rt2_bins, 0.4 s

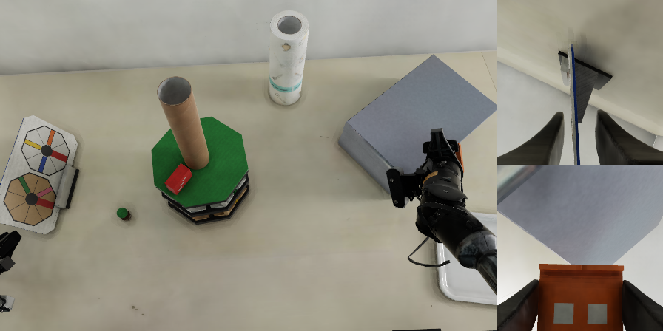R 360 -369 164, 64 -47 -61, 76 23 61, 61. L 261 522 82, 82 -31 -48, 7 89 -45, 23. Camera 70 22 865, 39 0 -92, -5 -100 -2

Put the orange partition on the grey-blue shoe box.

0 157 165 123 60 167 167 203 128 128 128 128 128 128 195
